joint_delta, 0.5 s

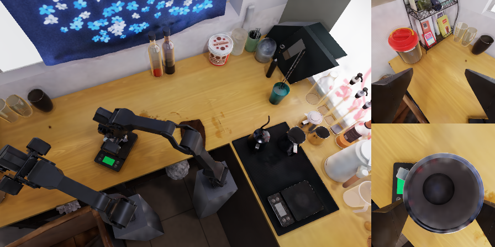R joints 48 116 99 -54 0 -1, 311 139 109, 22 25 -94, 75 -66 1, 85. L joints 45 69 74 -44 0 0, 248 461 291, 55 56 -62, 71 -70 -1, 86. Camera -195 17 1143, 40 -15 -90, -36 -93 0

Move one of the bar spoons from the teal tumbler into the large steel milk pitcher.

R500452536417500500501
